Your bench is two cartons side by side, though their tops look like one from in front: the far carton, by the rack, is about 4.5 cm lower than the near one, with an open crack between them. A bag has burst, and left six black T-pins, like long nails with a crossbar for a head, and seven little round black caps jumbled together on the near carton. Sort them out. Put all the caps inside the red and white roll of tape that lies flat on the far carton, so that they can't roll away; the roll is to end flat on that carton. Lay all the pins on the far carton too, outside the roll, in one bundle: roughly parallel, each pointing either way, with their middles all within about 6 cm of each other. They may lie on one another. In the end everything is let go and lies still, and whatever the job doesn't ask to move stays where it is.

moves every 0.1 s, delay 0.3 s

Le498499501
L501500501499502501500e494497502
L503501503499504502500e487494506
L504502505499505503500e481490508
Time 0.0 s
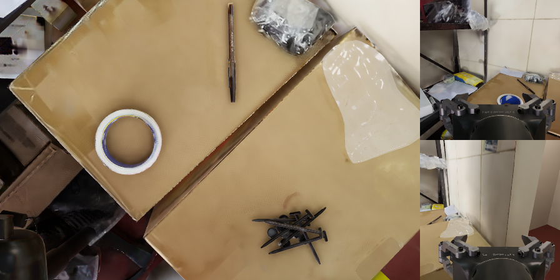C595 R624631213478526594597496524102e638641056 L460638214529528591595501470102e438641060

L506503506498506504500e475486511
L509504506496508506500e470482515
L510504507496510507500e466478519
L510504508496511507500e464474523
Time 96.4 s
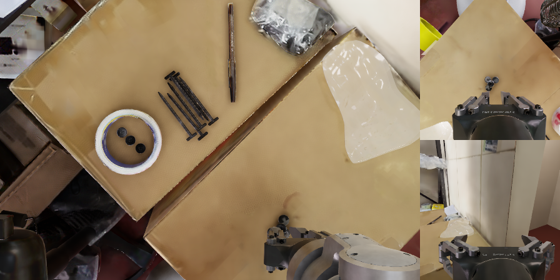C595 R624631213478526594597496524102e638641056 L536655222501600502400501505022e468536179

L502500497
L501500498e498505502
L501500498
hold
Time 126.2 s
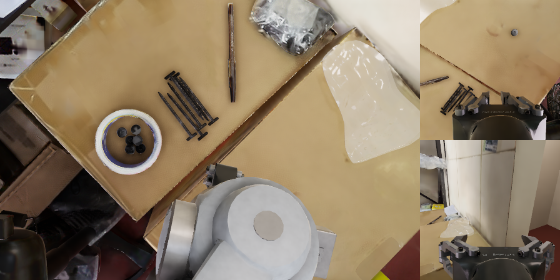C595 R624631213478526594597496524102e638641056 L510654229499600502474501403022e464530174

L525503482499501500500
L531504479499503500500
L520503485
L515503487500502500500
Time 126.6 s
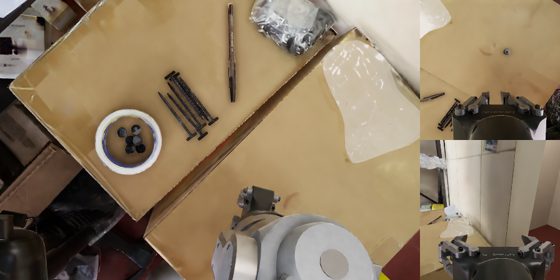C595 R624631213478526594597496524102e638641056 L520655223499600502471502404022e468529174

L515503489
L516502488e515496499
L512502490499501501500e514496499
L507501494
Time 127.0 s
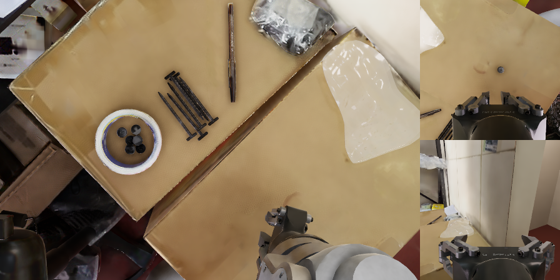C595 R624631213478526594597496524102e638641056 L530656217500600502468502405022e474529175

L506501495
L506501495500501500500
L506501495
L506501494
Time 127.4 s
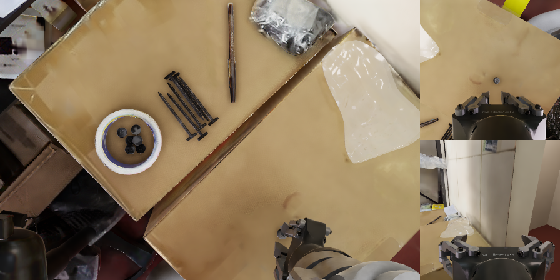C595 R624631213478526594597496524102e638641056 L534656214499600502467501405022e478528175

L507501494
L504502496
L501501497
hold
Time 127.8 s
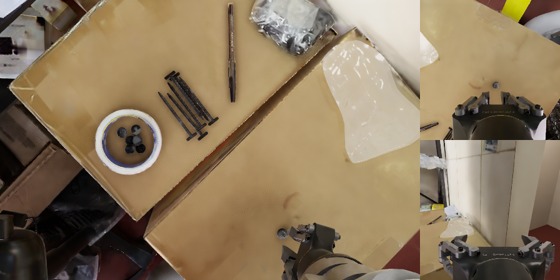C595 R624631213478526594597496524102e638641056 L536656213499600502467502406022e479528175

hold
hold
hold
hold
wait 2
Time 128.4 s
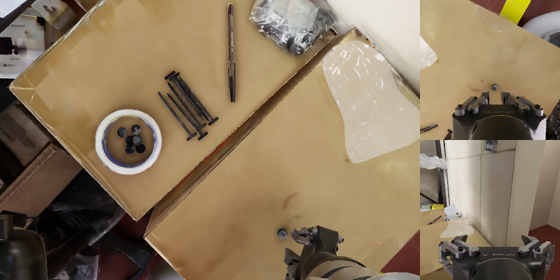C595 R624631213478526594597496524102e638641056 L537657212499600502466501406022e480529175

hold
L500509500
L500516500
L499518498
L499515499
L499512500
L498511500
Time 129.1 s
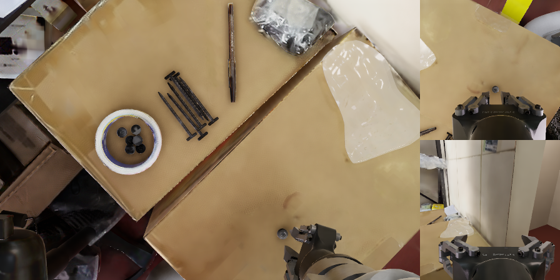C595 R624631213478526594597496524102e638641056 L537660212499600502466502406022e480530176

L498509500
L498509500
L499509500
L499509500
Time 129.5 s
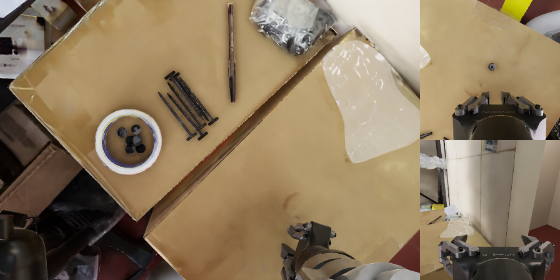C595 R624631213478526594597496524102e638641056 L537664212499600502466501406022e480533178

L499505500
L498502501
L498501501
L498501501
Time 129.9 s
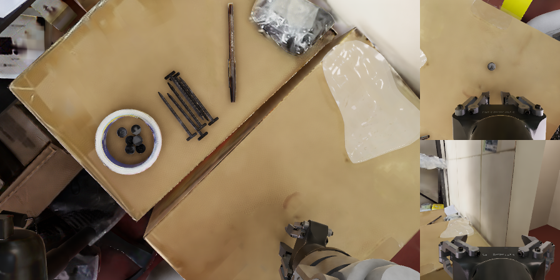C595 R624631213478526594597496524102e638641056 L537667212499600502466501406022e481534179

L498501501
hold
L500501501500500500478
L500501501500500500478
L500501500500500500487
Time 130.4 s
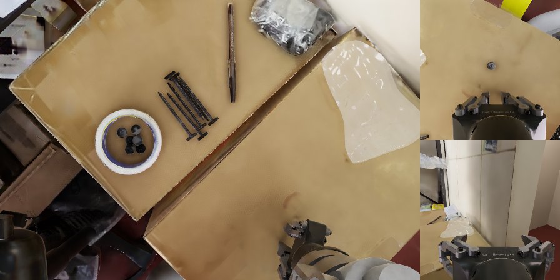C595 R624631213478526594597496524102e638641056 L537667212499600502466501406022e481534179

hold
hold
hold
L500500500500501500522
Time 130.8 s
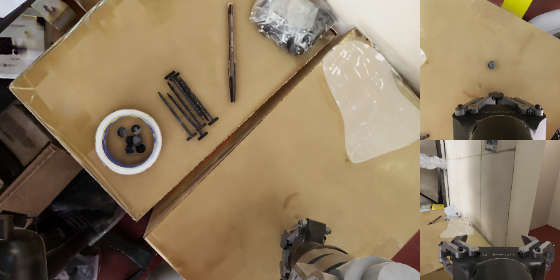C595 R624631213478526594597496524102e638641056 L537667212499600502467501406000e481534179

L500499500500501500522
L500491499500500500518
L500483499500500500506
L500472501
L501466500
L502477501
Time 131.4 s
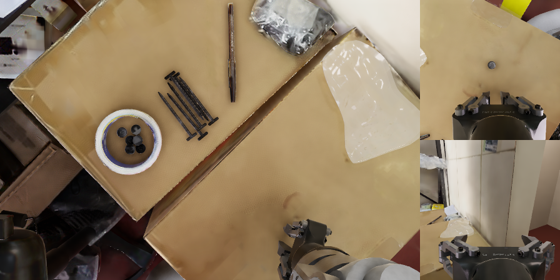C595 R624631213478526594597496524102e638641056 L537666212499600502466501406020e481533179

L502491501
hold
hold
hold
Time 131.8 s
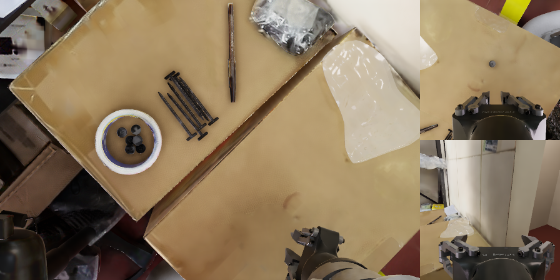C595 R624631213478526594597496524102e638641056 L537656212499600502466502406021e480528175

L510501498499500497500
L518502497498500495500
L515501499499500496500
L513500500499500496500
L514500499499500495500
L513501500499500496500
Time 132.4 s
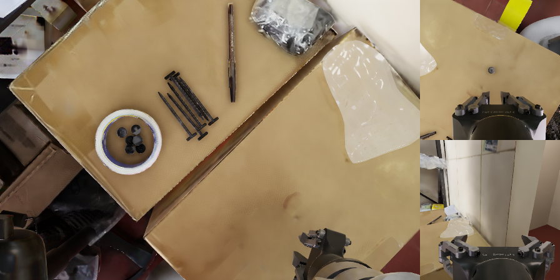C595 R624631213478526594597496524102e638641056 L541657211502600500466501406021e479529176

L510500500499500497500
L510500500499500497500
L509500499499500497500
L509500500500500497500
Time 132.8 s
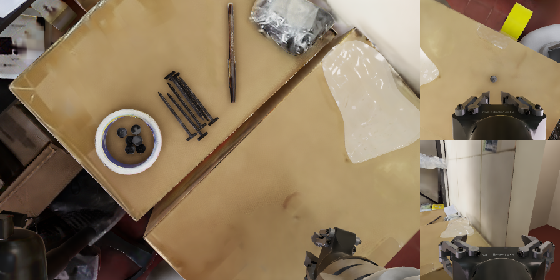C595 R624631213478526594597496524102e638641056 L545658211507600499466501406021e479531177

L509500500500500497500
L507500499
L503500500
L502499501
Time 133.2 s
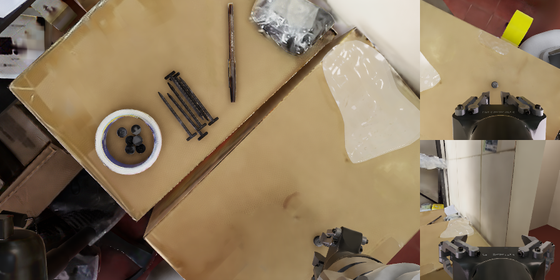C595 R624631213478526594597496524102e638641056 L548658210511599497466501406021e478532178

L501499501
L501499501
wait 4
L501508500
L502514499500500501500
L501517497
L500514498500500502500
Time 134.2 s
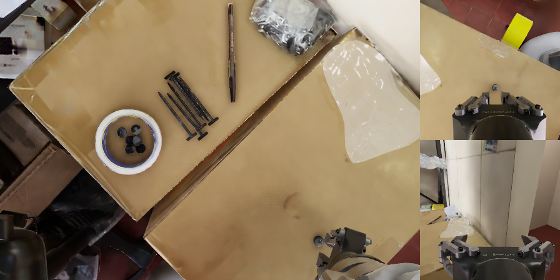C595 R624631213478526594597496524102e638641056 L550659210512599498466502406021e478533179

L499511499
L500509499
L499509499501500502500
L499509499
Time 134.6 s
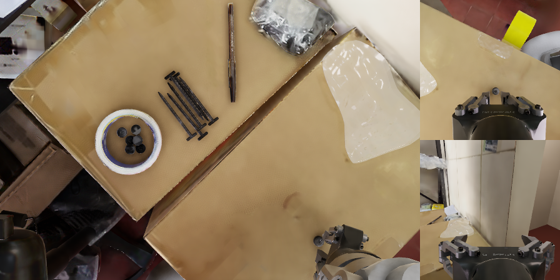C595 R624631213478526594597496524102e638641056 L551664210511599497466501406021e480536181

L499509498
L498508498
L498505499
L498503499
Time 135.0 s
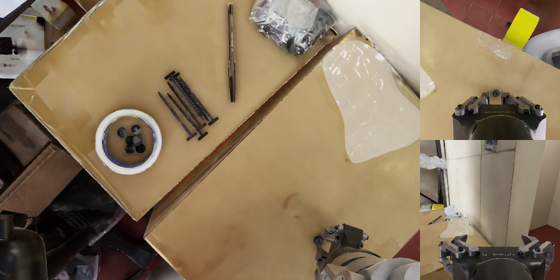C595 R624631213478526594597496524102e638641056 L551667210510599499466502406021e482537181

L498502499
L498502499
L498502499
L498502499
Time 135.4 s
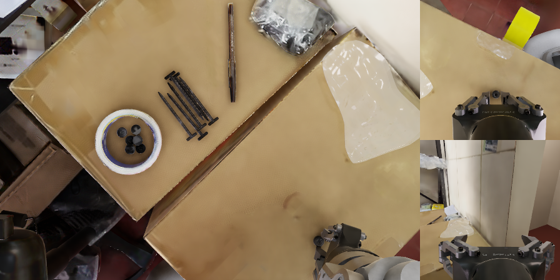C595 R624631213478526594597496524102e638641056 L551668209510599498466502406021e482538182

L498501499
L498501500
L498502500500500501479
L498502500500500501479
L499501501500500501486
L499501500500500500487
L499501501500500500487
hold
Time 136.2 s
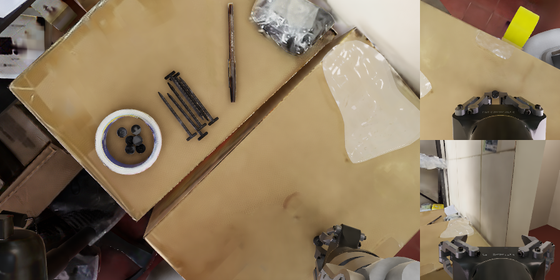C595 R624631213478526594597496524102e638641056 L551668209509600498466501406014e483538182

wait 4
L498489501
L497477502
L482467511501498500490
L468465518501497501490
L463475519501497501490
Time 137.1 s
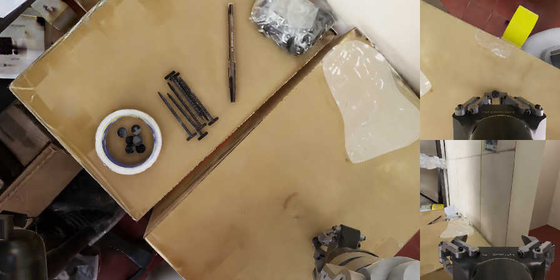C595 R624631213478526594597496524102e638641056 L550666209509600498466501406014e482537181

L468485517500498501490
L468490515500498501490
L479492512
L478496513501498500490
